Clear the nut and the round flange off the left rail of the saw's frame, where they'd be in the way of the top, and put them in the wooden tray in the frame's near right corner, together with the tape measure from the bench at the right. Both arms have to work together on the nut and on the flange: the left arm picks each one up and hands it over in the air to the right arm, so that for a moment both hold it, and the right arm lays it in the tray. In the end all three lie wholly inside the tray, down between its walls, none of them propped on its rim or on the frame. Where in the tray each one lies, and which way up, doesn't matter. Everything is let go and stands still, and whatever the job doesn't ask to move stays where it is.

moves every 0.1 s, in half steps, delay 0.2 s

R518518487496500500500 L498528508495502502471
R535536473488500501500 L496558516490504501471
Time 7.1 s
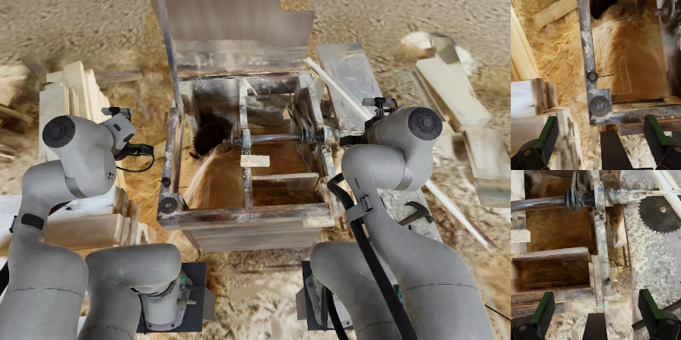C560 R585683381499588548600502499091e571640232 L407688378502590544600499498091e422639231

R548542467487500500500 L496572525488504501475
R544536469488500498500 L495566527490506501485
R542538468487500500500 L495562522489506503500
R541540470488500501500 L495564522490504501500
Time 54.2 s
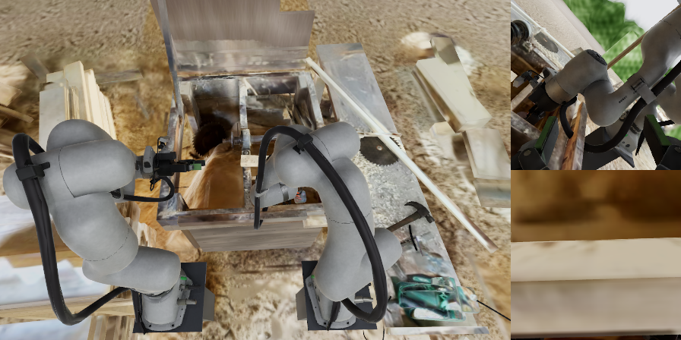C560 R521806390500600500600500506091e541640344 L458719385600501505504423436091e413619320

R507380490
R518398487
R525398484
R537394474
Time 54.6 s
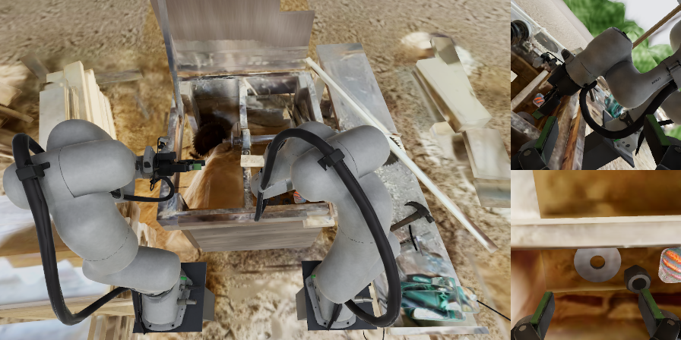C560 R521785390499600500600501506091e547627330 L458719385600501505504423436091e413619320

R541396470
R545402467
R544402469
R530442482
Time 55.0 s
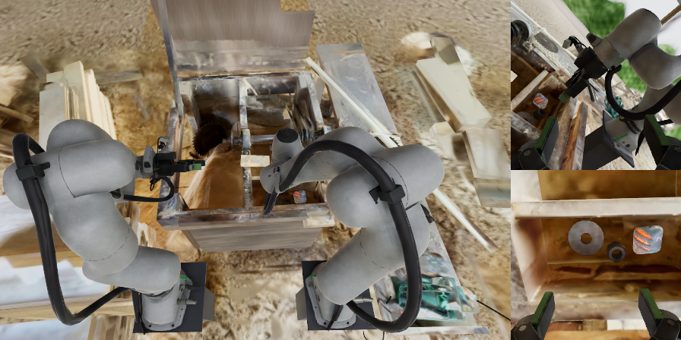C560 R527763386499600500600501506091e562616311 L458719385600501505504423436091e413619320

R513484493
R500512500
R499506502
R502494501
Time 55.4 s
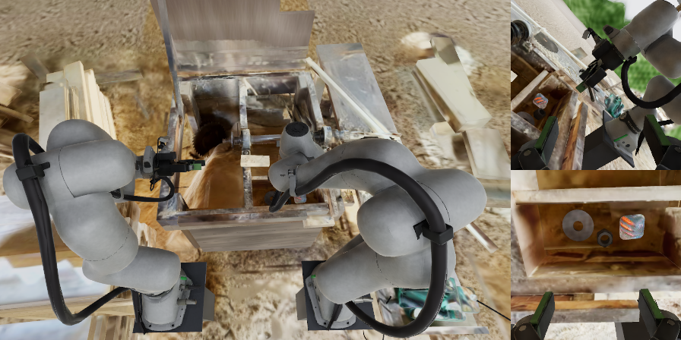C560 R533751382500600500600500507091e574613297 L458719385600501505504423436091e413619320

R503496499
hold
hold
hold
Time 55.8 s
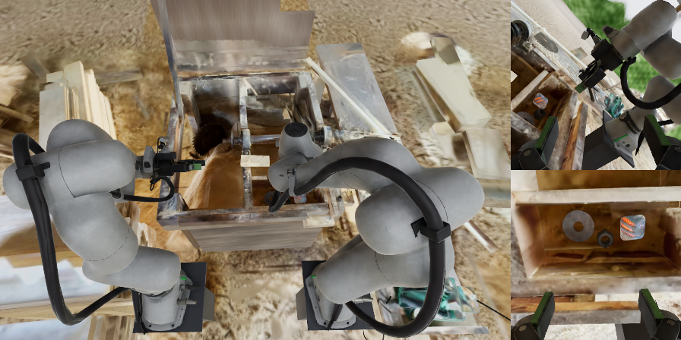C560 R533751382500600500600500506091e573614298 L458719385600501505504423436091e413619320

hold
hold
hold
hold
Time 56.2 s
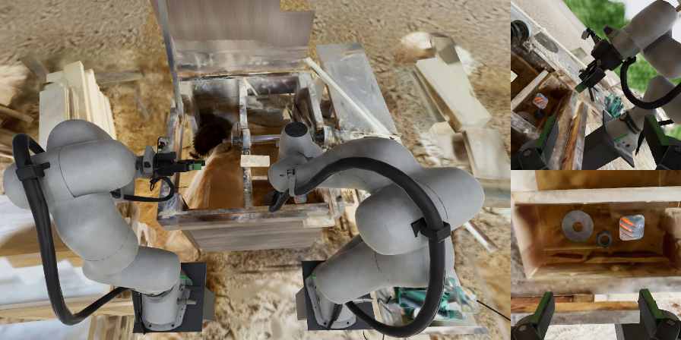C560 R533751382500600500600500506091e573614298 L458719385600501505504423436091e413619320

hold
hold
hold
hold
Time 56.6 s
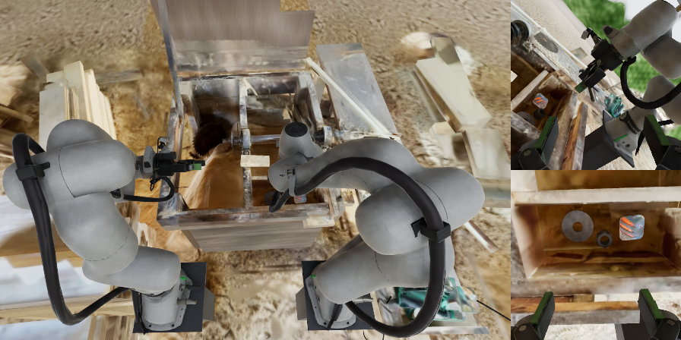C560 R533751382500600500600500506091e573614298 L458719385600501505504423436091e413619320

hold
hold
hold
hold
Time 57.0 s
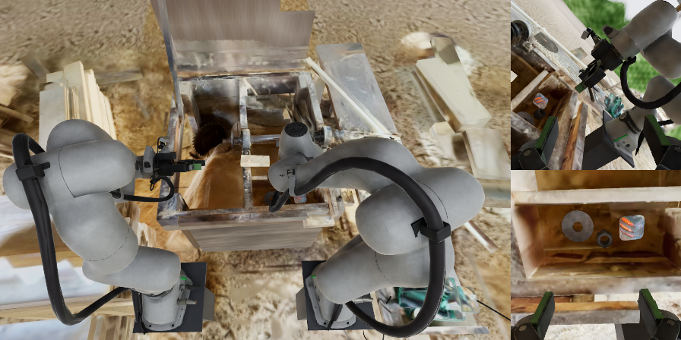C560 R533751382500600500600500506091e573614298 L458719385600501505504423436091e413619320

done
